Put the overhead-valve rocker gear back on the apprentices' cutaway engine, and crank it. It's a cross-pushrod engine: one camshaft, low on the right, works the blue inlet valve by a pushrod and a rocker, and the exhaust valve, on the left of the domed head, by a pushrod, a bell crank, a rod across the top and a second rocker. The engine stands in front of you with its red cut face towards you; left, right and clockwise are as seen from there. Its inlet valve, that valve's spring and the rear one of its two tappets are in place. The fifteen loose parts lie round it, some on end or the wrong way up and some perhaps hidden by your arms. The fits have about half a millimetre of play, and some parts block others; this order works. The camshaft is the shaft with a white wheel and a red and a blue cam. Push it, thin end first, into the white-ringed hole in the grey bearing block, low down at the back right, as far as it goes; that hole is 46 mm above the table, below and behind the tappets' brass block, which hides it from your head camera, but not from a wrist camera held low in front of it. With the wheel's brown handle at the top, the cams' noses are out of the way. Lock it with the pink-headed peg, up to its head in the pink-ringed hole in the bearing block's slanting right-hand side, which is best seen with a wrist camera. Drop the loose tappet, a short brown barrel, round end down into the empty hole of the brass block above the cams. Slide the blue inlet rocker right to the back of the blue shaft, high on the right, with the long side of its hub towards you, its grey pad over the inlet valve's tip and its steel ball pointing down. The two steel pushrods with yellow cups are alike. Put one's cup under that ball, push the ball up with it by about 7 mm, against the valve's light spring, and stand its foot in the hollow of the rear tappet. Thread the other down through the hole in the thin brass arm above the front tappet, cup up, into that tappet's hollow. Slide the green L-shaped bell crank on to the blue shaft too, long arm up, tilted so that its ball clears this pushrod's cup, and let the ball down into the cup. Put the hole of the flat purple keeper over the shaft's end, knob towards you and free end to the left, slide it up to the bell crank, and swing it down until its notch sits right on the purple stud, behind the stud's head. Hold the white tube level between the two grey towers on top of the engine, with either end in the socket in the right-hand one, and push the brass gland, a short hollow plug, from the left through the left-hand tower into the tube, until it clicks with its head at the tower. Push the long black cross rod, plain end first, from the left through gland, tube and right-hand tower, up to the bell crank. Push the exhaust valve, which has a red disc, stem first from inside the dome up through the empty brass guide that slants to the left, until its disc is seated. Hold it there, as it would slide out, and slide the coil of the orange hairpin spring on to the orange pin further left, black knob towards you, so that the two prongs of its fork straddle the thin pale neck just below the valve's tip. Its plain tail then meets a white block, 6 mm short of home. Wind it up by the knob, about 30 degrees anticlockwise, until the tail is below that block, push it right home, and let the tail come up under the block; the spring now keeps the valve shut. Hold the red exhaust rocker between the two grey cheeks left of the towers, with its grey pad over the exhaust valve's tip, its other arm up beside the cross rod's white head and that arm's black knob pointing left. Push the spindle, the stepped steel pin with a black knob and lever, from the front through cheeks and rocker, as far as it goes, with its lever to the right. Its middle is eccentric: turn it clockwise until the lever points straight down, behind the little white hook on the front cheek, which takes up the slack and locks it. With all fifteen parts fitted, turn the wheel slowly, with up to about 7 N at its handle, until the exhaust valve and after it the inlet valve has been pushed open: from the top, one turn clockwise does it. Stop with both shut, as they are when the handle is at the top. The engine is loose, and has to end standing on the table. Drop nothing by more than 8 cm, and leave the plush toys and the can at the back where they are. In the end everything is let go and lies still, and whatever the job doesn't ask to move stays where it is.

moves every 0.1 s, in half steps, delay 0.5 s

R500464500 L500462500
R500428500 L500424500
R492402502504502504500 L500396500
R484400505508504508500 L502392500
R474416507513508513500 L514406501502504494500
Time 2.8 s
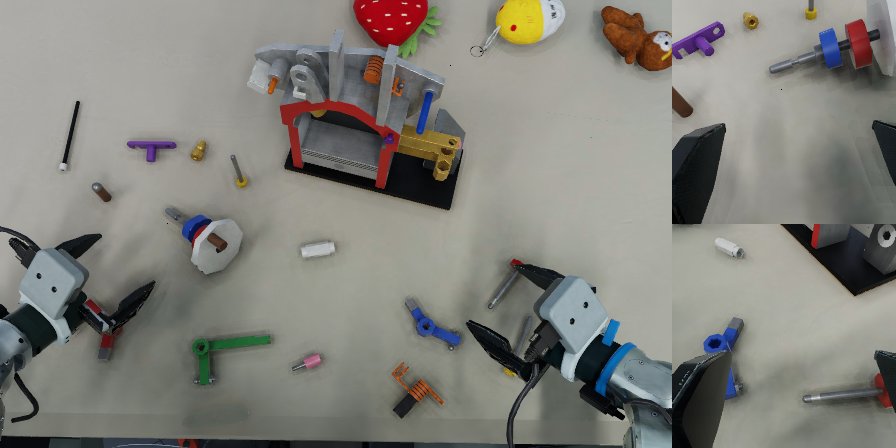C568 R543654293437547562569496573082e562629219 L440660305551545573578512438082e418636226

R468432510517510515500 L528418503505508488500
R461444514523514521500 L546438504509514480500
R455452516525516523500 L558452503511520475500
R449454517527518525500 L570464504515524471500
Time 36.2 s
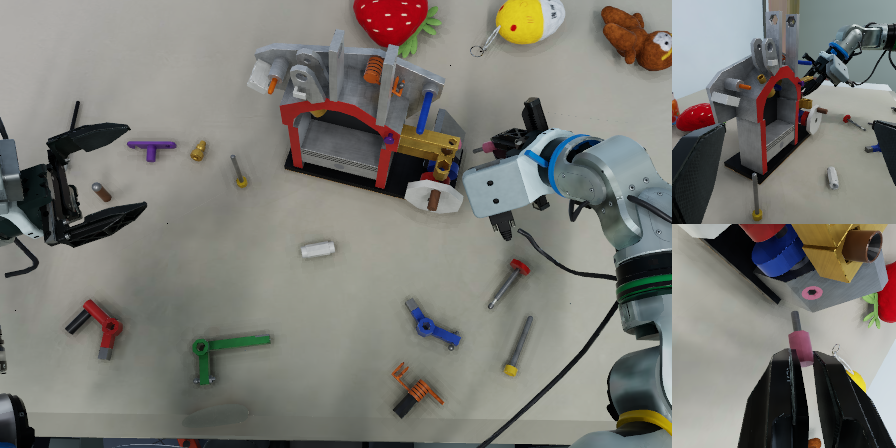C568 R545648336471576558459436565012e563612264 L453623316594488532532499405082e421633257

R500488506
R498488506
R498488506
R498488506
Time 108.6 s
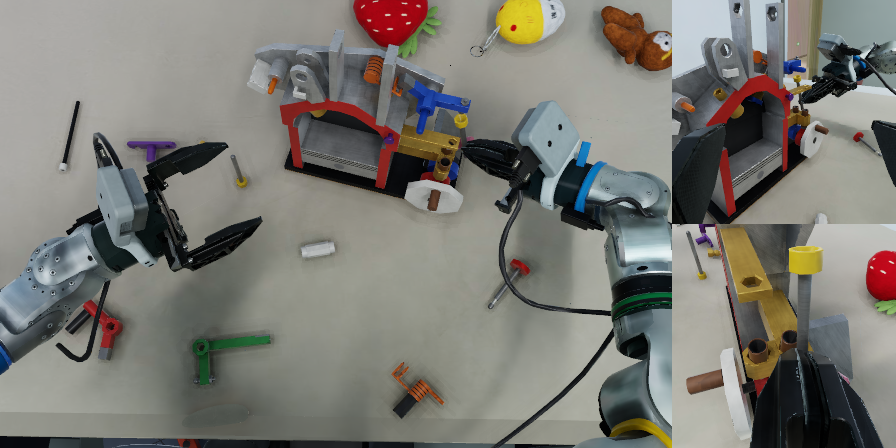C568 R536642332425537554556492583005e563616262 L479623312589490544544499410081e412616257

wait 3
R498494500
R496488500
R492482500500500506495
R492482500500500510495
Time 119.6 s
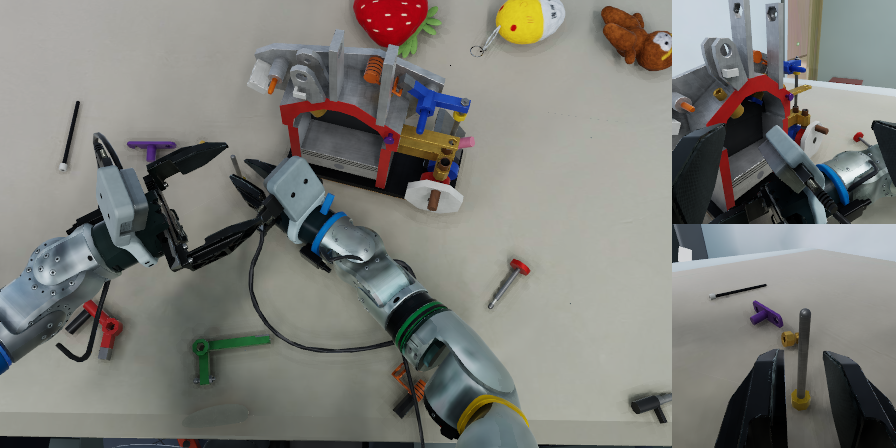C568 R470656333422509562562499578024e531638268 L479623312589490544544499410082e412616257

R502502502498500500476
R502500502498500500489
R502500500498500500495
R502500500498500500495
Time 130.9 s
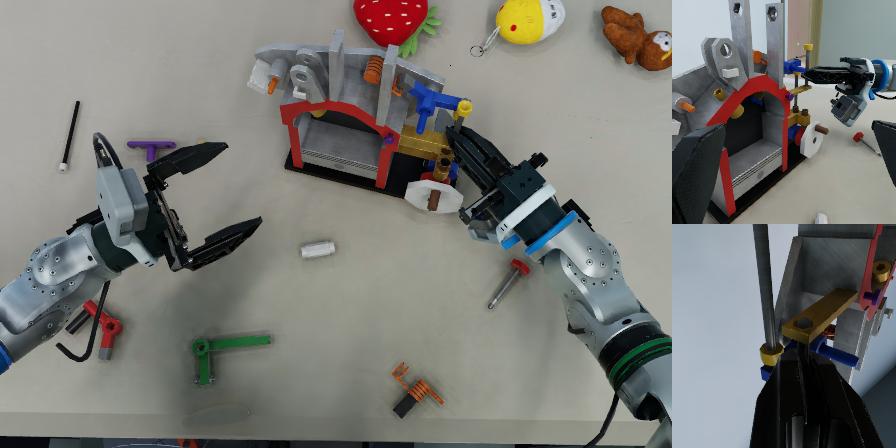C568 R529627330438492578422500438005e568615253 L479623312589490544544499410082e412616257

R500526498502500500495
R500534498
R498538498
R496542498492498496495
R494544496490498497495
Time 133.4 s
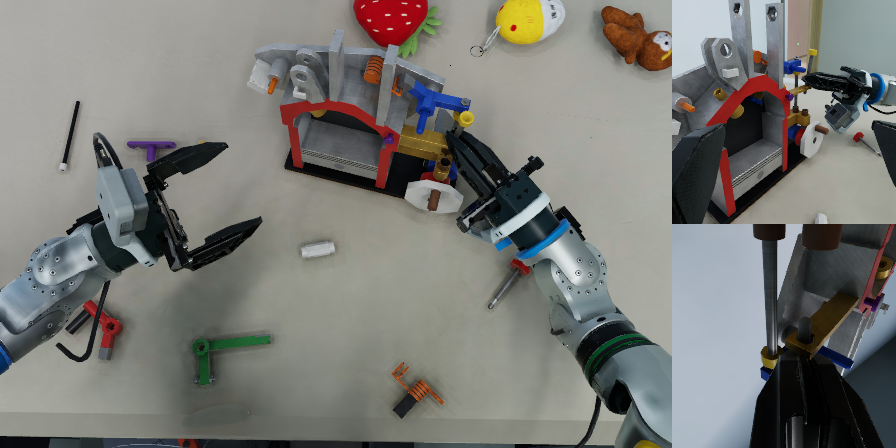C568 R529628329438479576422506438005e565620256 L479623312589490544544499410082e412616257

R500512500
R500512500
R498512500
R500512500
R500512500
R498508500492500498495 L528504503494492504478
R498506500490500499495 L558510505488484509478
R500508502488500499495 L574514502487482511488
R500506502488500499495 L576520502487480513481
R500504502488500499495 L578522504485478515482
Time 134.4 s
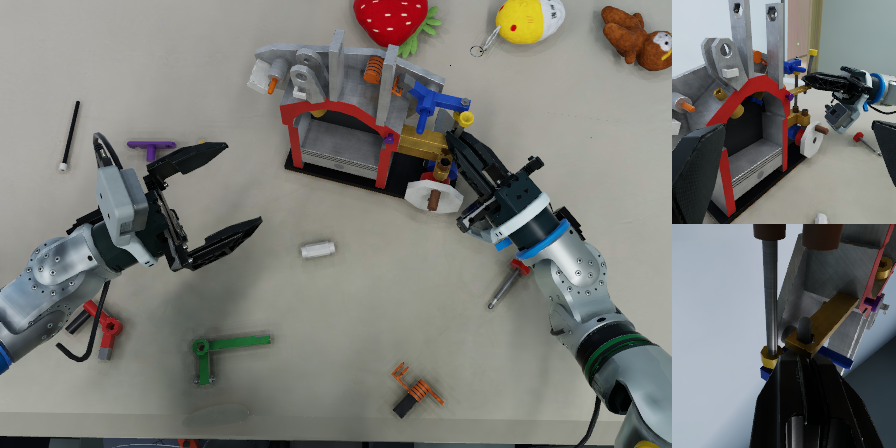C568 R529628329438479576422507438005e565620256 L479623312589490544544499410082e412617257

R500504502486500499495 L574522502487480515491
R500504502486500499495 L572522502485478517486
R500504502486500499495 L574520504485476517486
R500502502490502500495 L564516503485480515492
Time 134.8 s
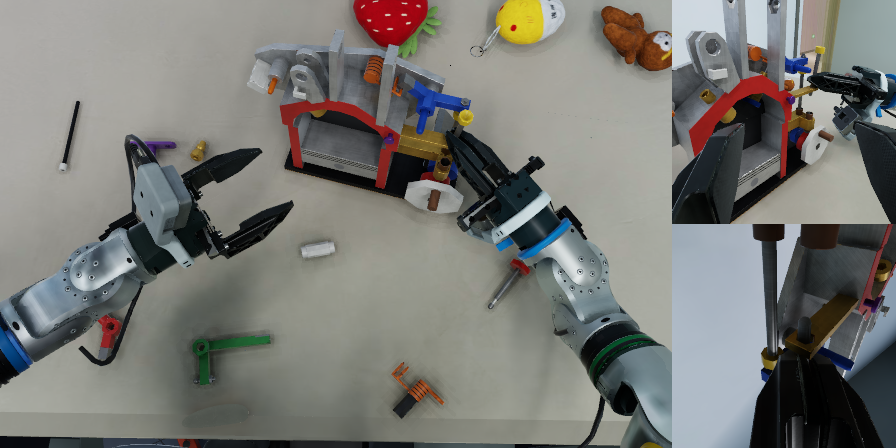C568 R529629329438482576422505438005e566618255 L488623314585495553553496415057e415618261

R500502502494502500495 L562516505483476517500
L565510511481470519500
L569500511479468519500
L555498515479466523500
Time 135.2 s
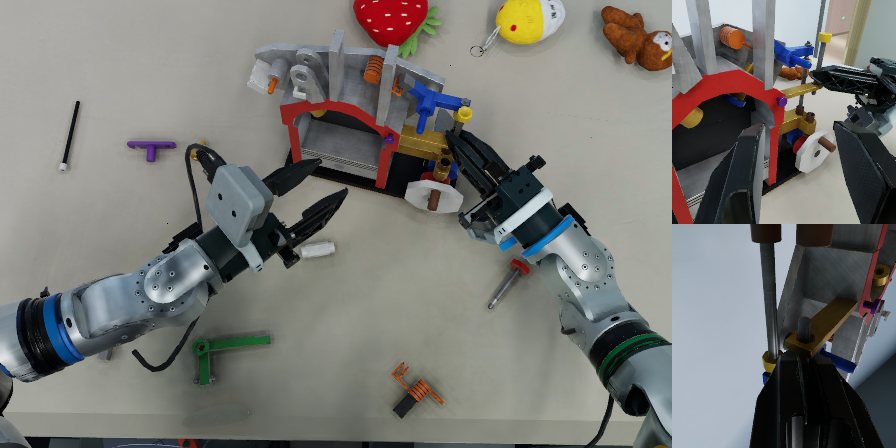C568 R529629330437488577422502437005e567616255 L502625315577505564564493423035e424623269

L543488518479466523500
L535478518479464521500
L517486513487476513500
L511484513487478511500
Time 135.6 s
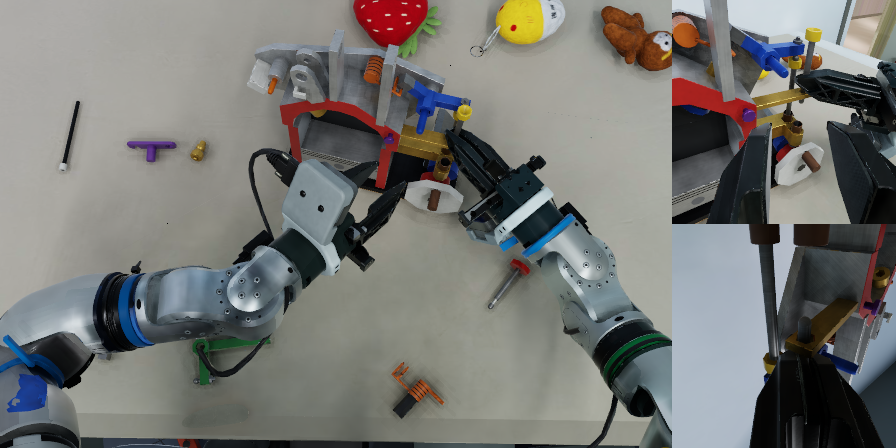C568 R529629330438490578422501438005e567615255 L515625315566517573575491434031e440625278

L511476511489480511500
Re500490506 L517470511489480511500
Re500490506 L510484505492488508500
L508488506494488506500
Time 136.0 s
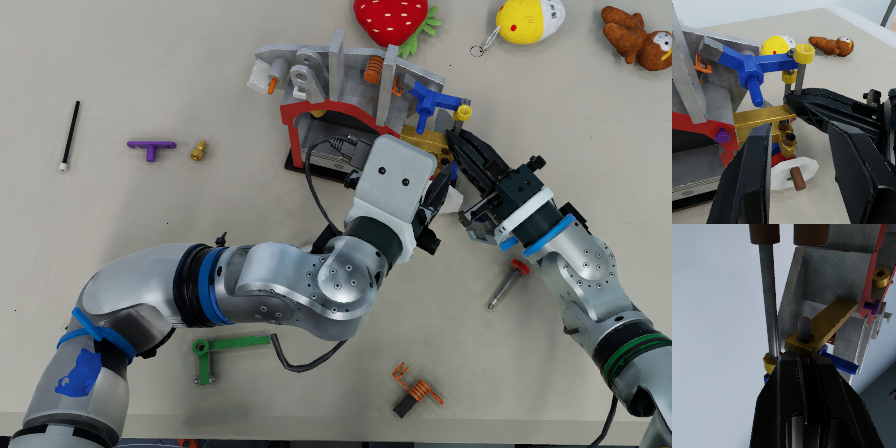C568 R529629330438490578422501438005e567615255 L524622318547535581588494452031e459618283

L508486504494490506500e534490492
L510482503494490506500e538488490
L510480505496490506500
L508478508498490506500
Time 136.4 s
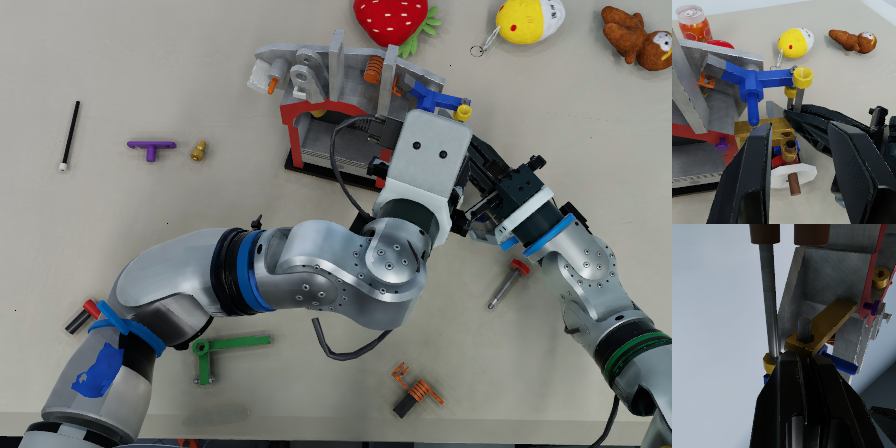C568 R529629330438491578422501438005e567614255 L526618320537542583592496462031e467614283

L508480506498490506500
L508488502498494504500
L506492500
L504494498
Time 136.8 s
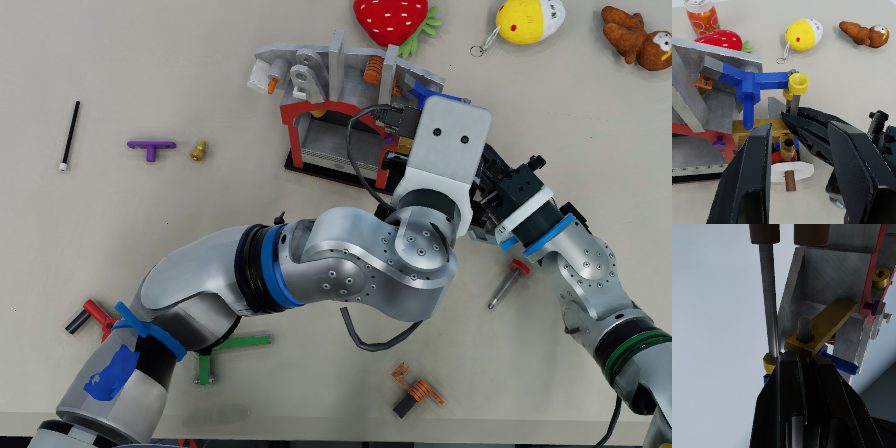C568 R529629330438491578422501438005e567614255 L528617320529548583595497468031e473611282

L506492496
L508492496
L508492496
L506496496
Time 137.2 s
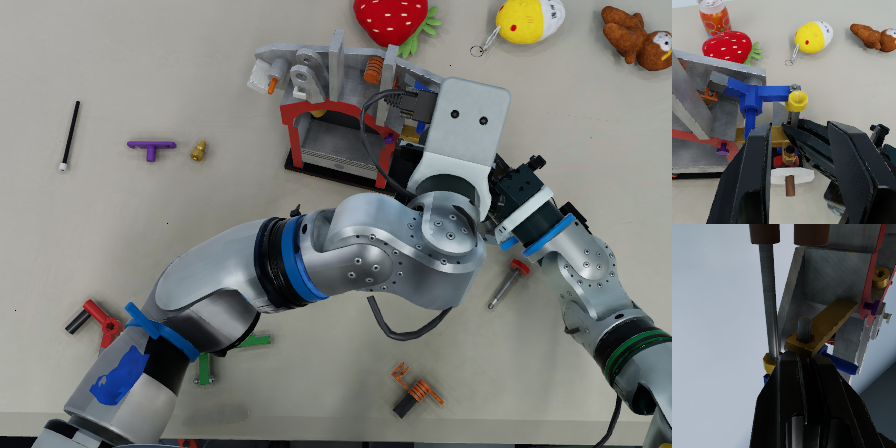C568 R529629330438491578422501438005e567614255 L528615322524550583596499473031e476608281

hold
hold
hold
hold
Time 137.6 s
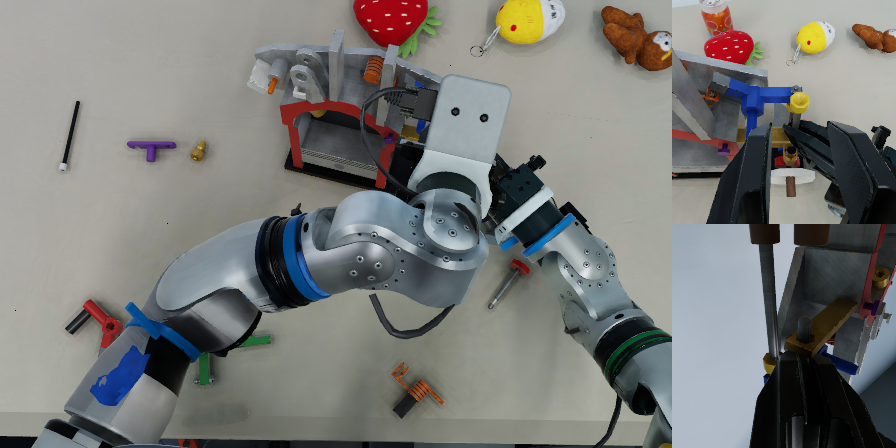C568 R529629330438491578422501438005e567614255 L528614321524550584596499473031e476607281

hold
L503506512500496500500
L507514522
L505516524500494500500
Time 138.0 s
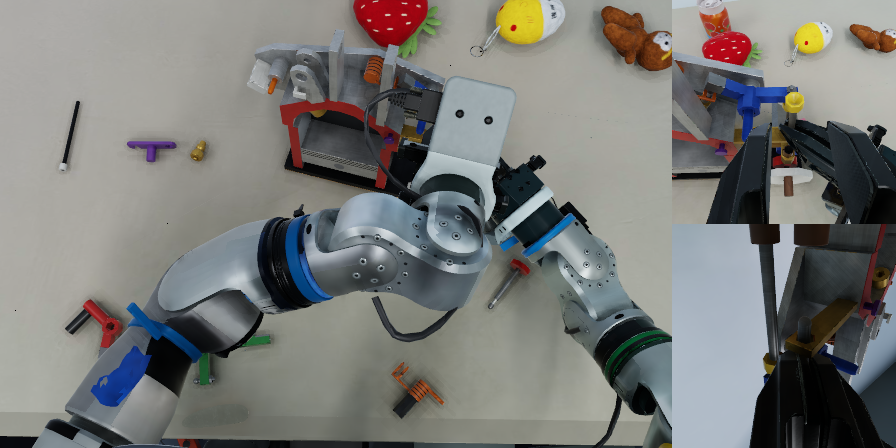C568 R529629330438491578422501438005e567614255 L529614321524549584596499473031e477607281

L503514522
L503512520
L503510520500496500500
L503508514
L501508514
L501508514
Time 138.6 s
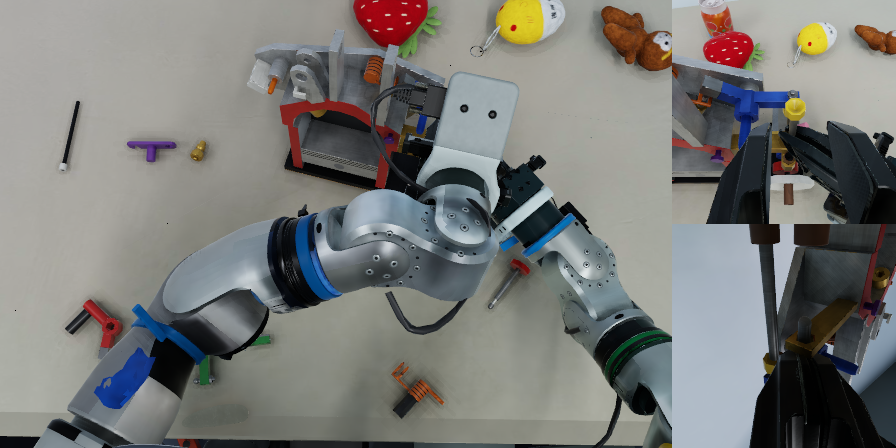C568 R529629330438491578422501438005e567614255 L530616324522549584597500475031e478607280

L501508516
L503506512
L500504508500500500470
L500502504500500500470
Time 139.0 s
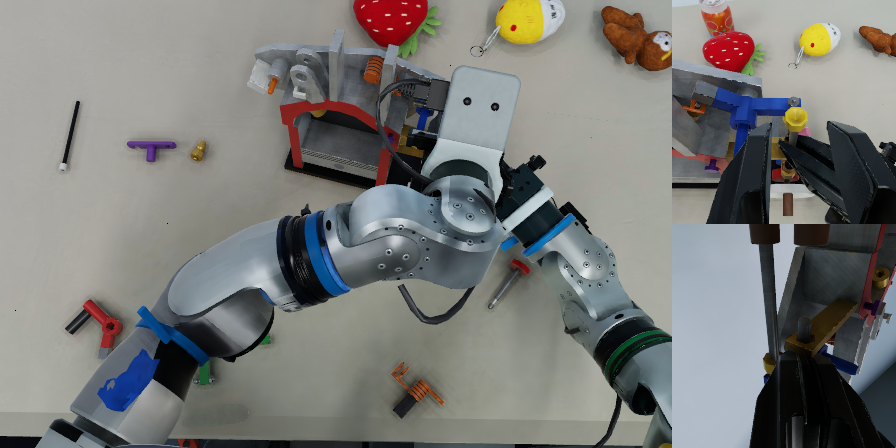C568 R529629330438491578422501438005e567614255 L531618327521549584597499476031e479606280

L498500502502500500485
L500500502500500500489
L500500502500500500489
L500500502500500500489
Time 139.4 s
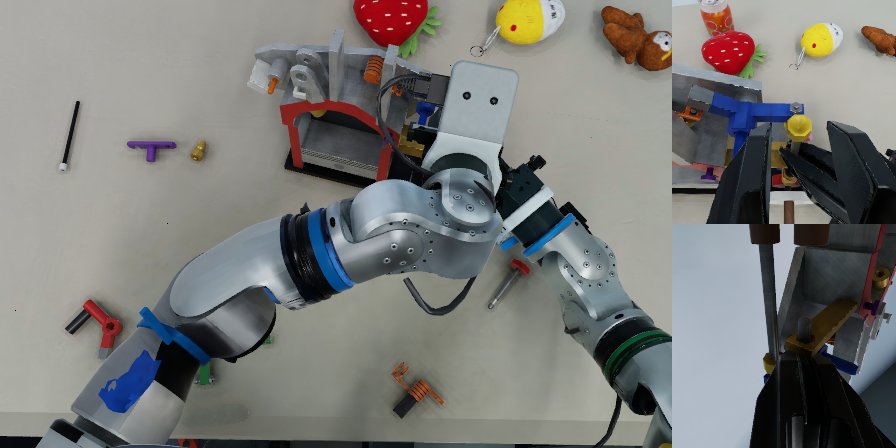C568 R529629330438491578422501438005e567614255 L531619328521550584597499477016e479606280

hold
hold
hold
hold
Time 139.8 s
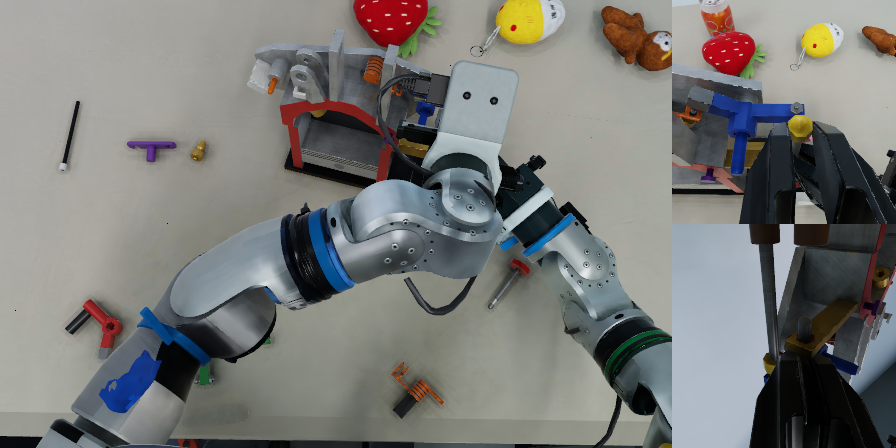C568 R529629330438491578422501438005e567614255 L531619328520549585597500477013e479606280

R500502502498500500514
R500502502498500500510
R500500500498500500506
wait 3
R507498490
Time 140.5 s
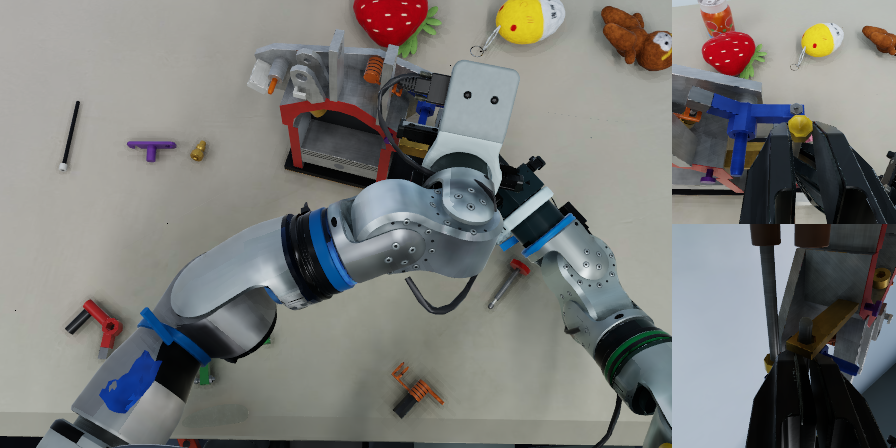C568 R529629330438492578422500438015e567614255 L531619329520549584597500477013e479606280

R515500481
R519500475
R513494483
R509488488
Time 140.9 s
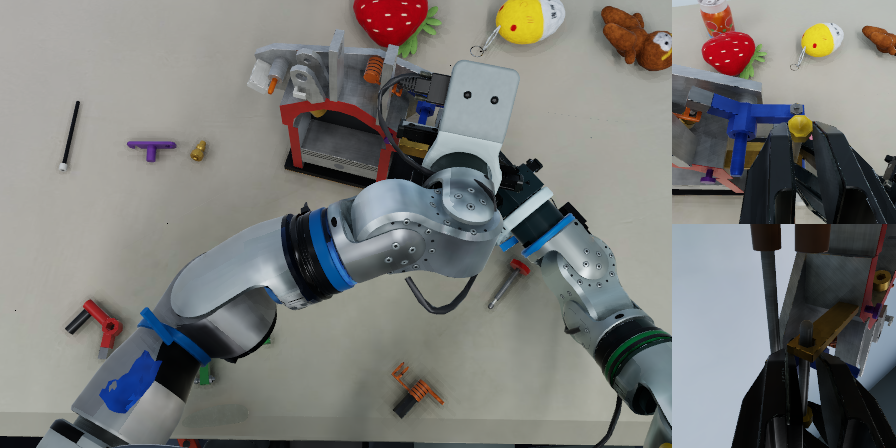C568 R529629330438492578421500438015e567613255 L531619329520549584597500477013e479606280

R512478491508500504500
R513478489508500502500
R515476489510502501500
R513476489510502501500
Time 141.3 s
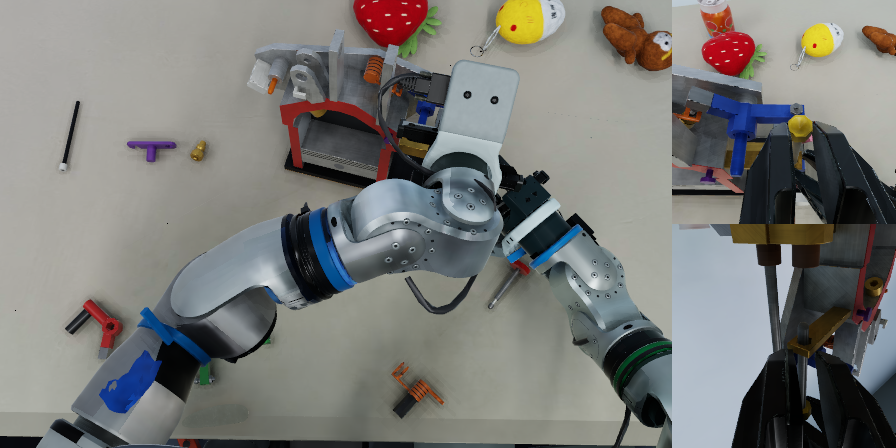C568 R531632327438496578421498438015e568613253 L531619329520549584597500477013e479606280

R513478489510500501500
R510476496510500501500
R508476500510502501500
R506478504510502501500
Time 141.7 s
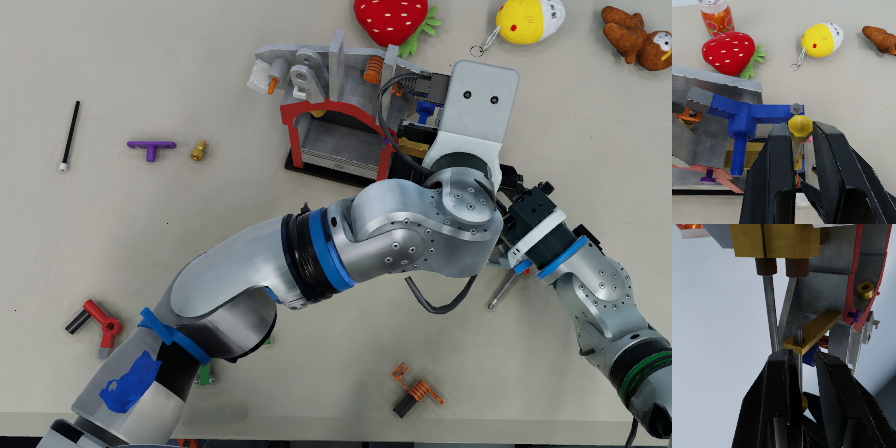C568 R533633325438497578422497438015e569612251 L531619329520549585597500477013e479606280

R506478504508502502500
R506478504508502502500
R504478502508502502500
R504482502508502502500
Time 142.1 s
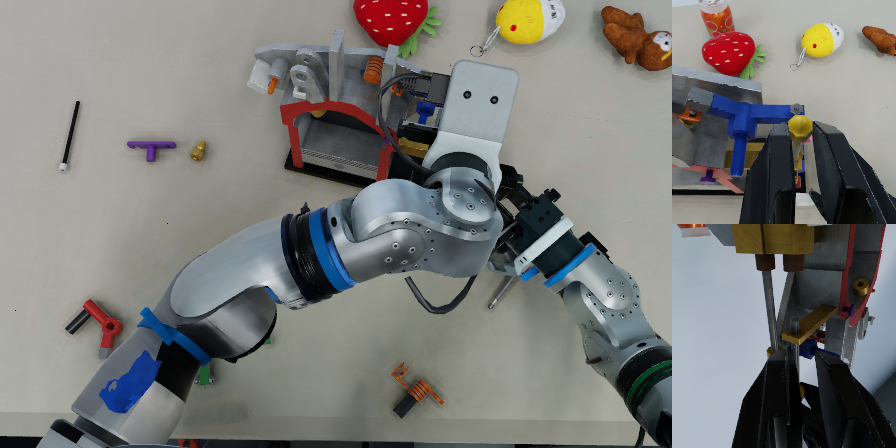C568 R534633323437496578422497437015e570612250 L531619329520549585597500477013e479606280

R502488502
R502494502
hold
hold
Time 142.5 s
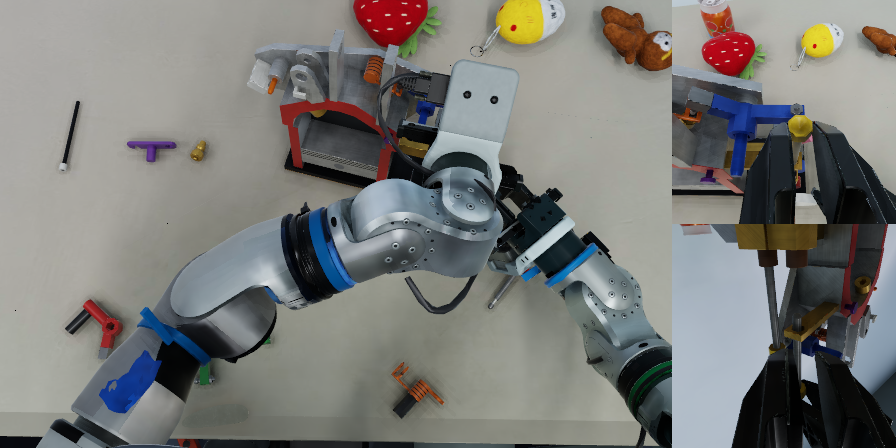C568 R534632323438495578422498438015e570611250 L531619329520549585597500477013e479606280

R516500491 L498506498502500500490
R531502480 L498510498
R543504472 L498516498504500502490
R541502472 L498520498
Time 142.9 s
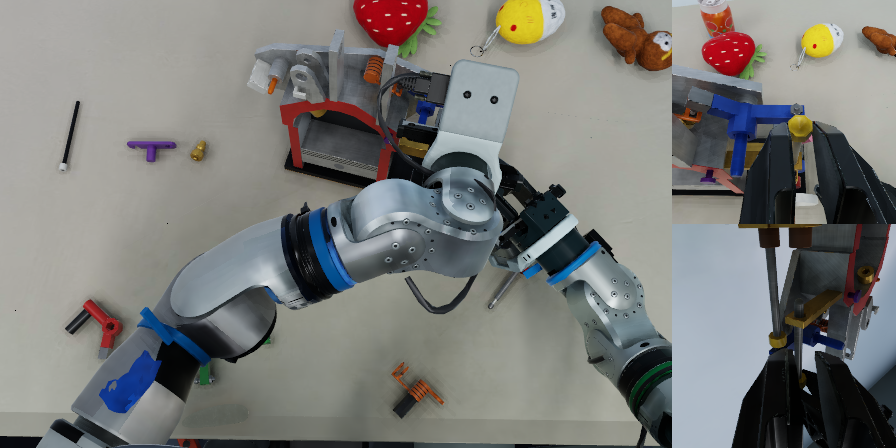C568 R534630323438493578422499438015e570611249 L531619329520549585597500477013e479606280

R529500481 L498516498
R525500485 L498516498
R523500485 L498518500
R525502485 L498520500
R521502487 L498516500
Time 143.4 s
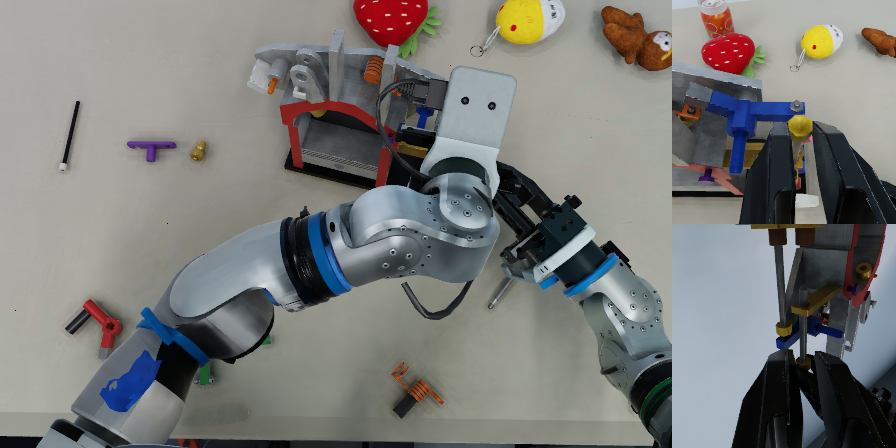C568 R540631319438492578422498438015e571610247 L531620328521547586597500476013e479607280

R516504491 L498514500
R510504496 L498516498
R506502496 L498520498
R504504498 L498518498
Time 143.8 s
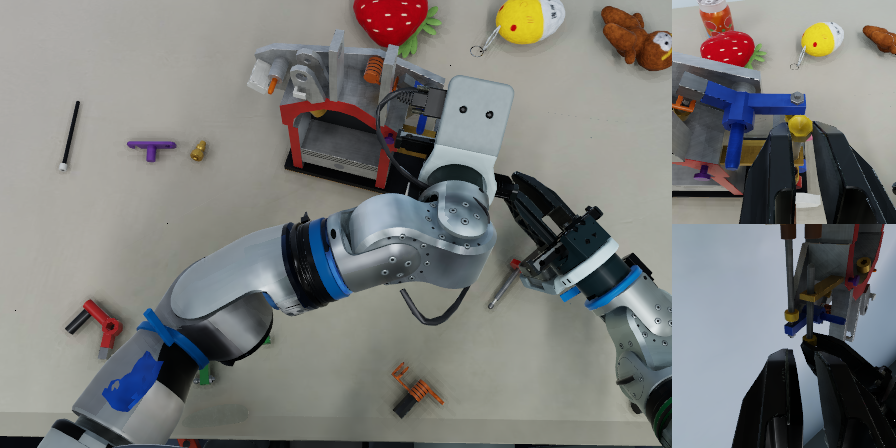C568 R544630316438492578422498437015e571609245 L531622328521547586597500476013e478609280

R502504498 L498516500
L500518500
L498516498
L498512498
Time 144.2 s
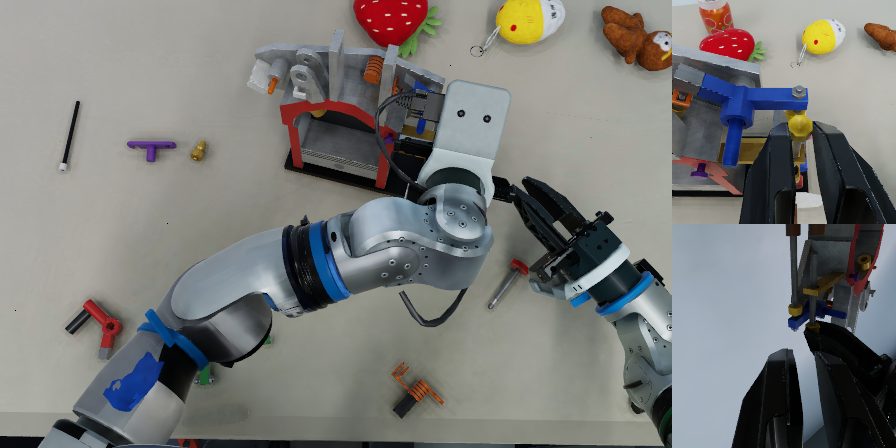C568 R545630316438491578422498438015e571609244 L531624328521547586597500477013e478610279

L498508498
L498506500
L500508498
L498508498
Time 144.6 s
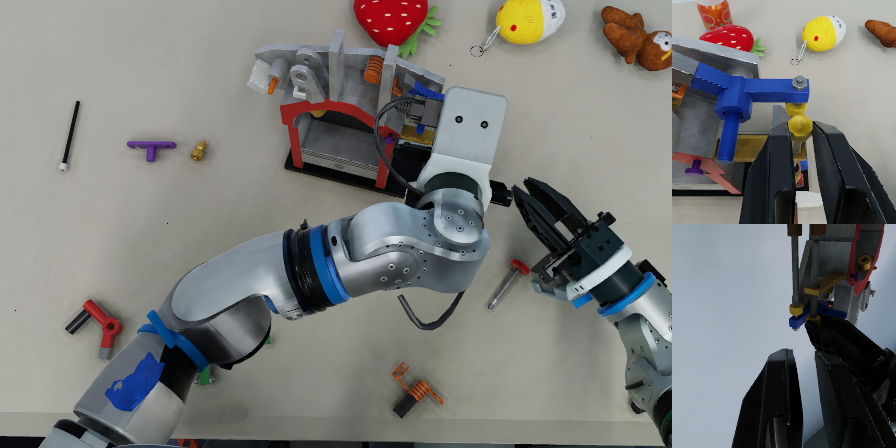C568 R546630315438492578422498438015e571609244 L531626328521547586597500476013e478611279

L498506498
L500504498
hold
hold
hold
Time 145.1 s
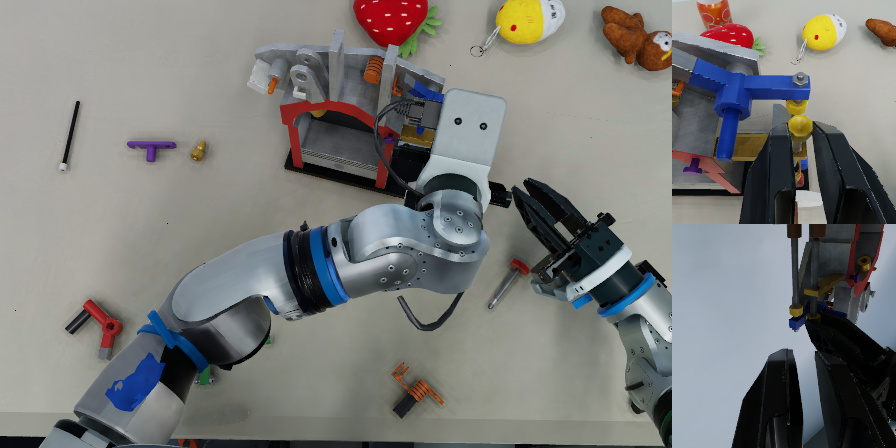C568 R546630315438492578422498438015e571609244 L531626328521547586597500476013e478611279

hold
L502500500500500500514
L502500500500500500508
L500500500500500500505
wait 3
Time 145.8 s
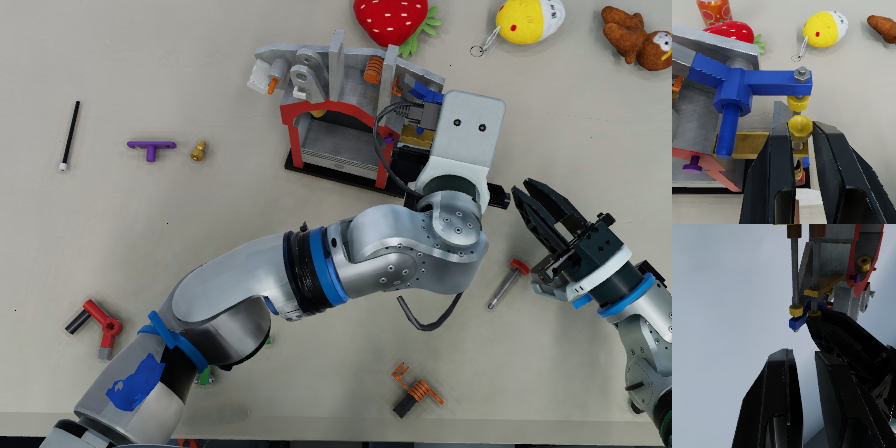C568 R546630315438492578422498438015e571609244 L531627328521548586597501476014e478612279

L498494490
L495490482
L497488476
L493492488
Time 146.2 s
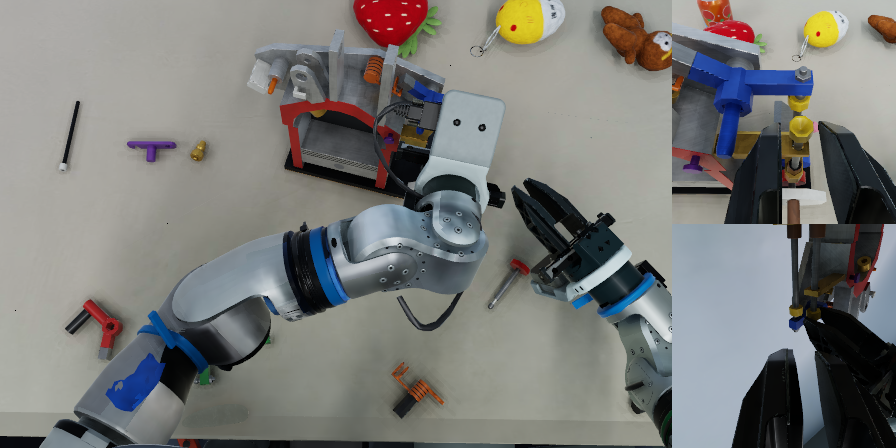C568 R546630315438492578422498438015e571609244 L531627328520548586597501476021e478612279

L494494490
L492494490
L491492488
L493492488
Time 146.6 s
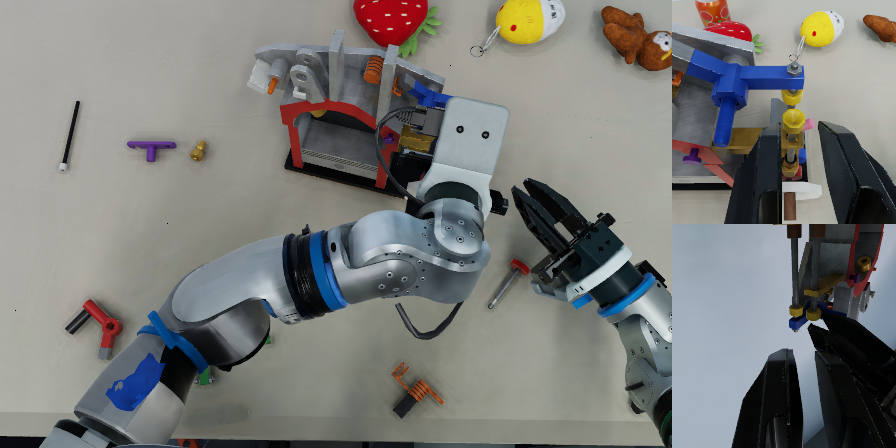C568 R546630315438492578422498438015e571609244 L531626326521547586597501476021e478612279

L493494488
L494496492
L496498496
L494500502
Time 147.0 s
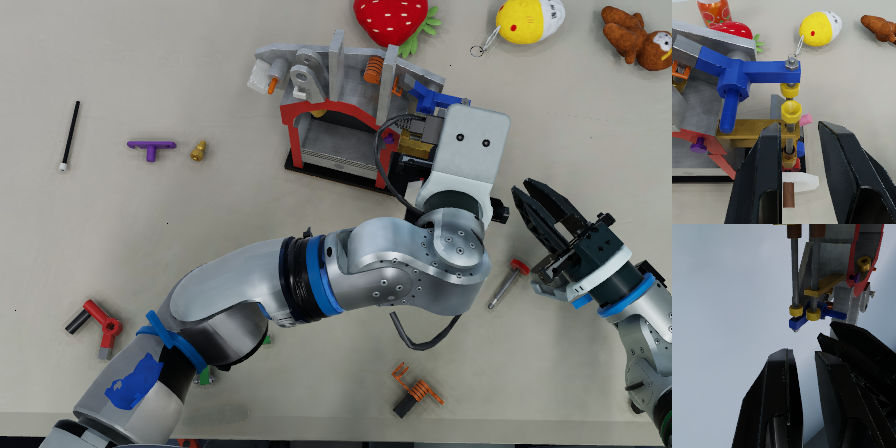C568 R546630315438492578422498438015e571609244 L530624323521547586597501475021e477613279

L494502502
L496502502
L496502502
L496500502
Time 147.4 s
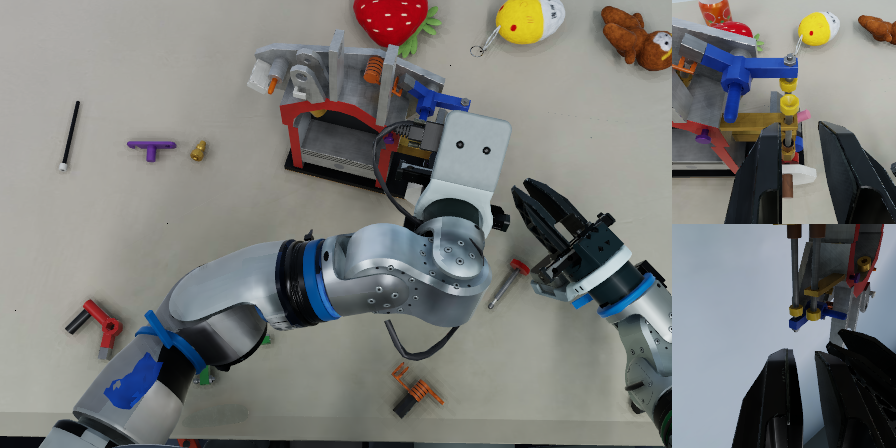C568 R546630315438492578422498438015e571609244 L530623321521547586597501475021e477613279

hold
hold
hold
hold
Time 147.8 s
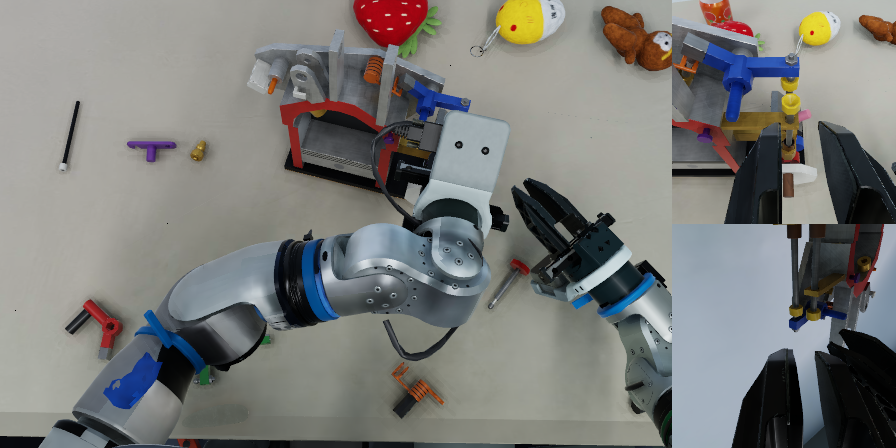C568 R546630315438492578422498438015e571609244 L530623322521547586597501476021e477613280

L472492499506510494526
L444482497511522489526
L441476491513528487515
L449468483515532487522
L445468483515534487521
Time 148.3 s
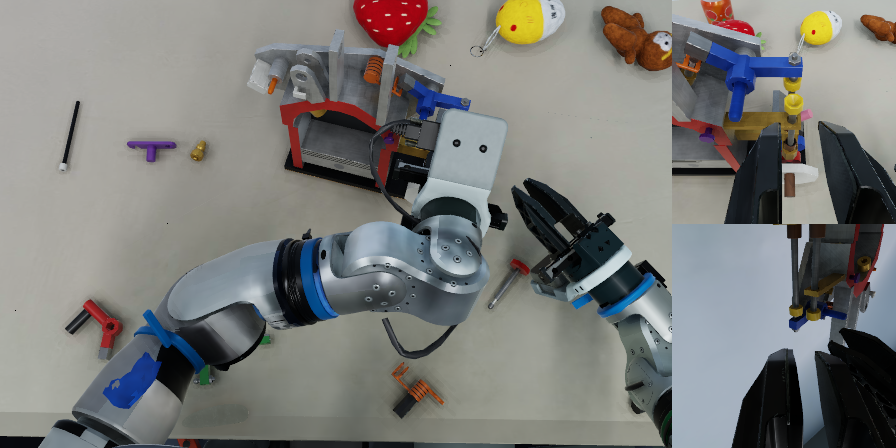C568 R546631315438492578422498438015e571609244 L529623322521548585597500476021e475614280

L445468485513532487511
L445468483513532485518
L443472483513534485517e404518471
L443474487513530485509e410516464
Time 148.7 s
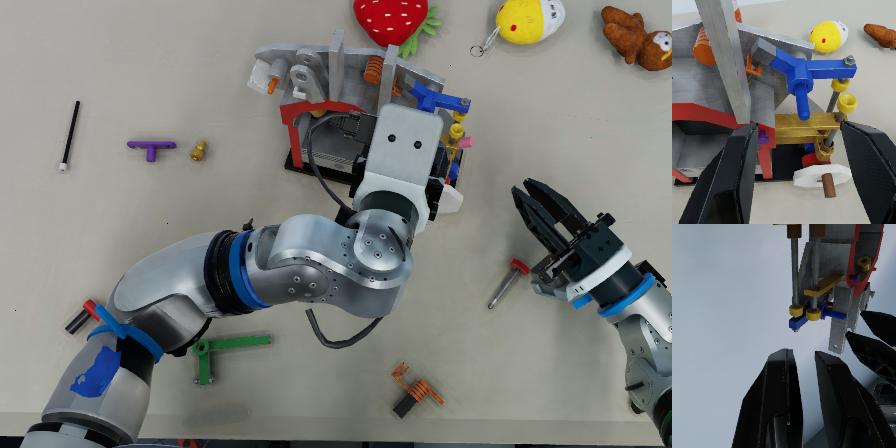C568 R546631315438492578422498438015e571609244 L518621323533541585594497465055e460618283

L443472489517530485500
L434472493519530485500
L438478495517526485500
L440476493517528483500
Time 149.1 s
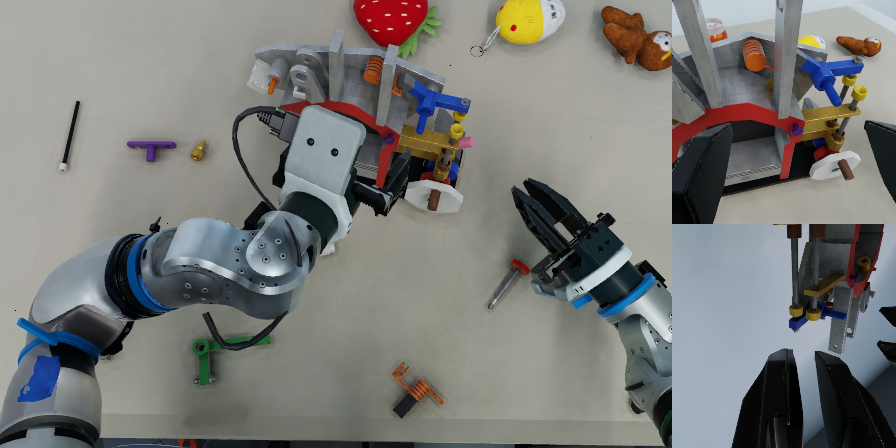C568 R546631315438492578422498438015e571609244 L505619321549533581586494450081e442620280

L436480493519530483500
L434484497519526485500
L432484499521526485500
L428490500521528485500
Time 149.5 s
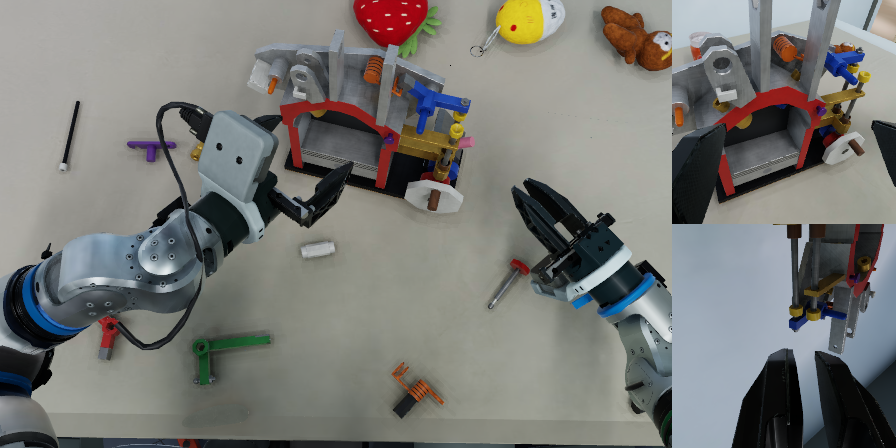C568 R546631315438492578422498438015e571609244 L492618320564524573576492436081e426622271

L426496502519524487500
L426498502519524487500
L424504500519524489500
L426510500517522489500
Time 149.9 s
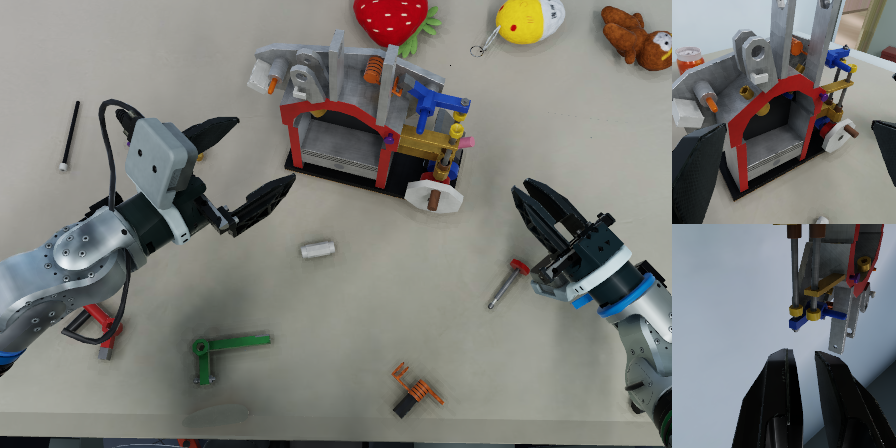C568 R546631315438492578422498438015e571609244 L483618318576514563565490424081e416622260

L448508499512514493500
L456508498508510496500
L462506496508510496500
L462506498508510494500
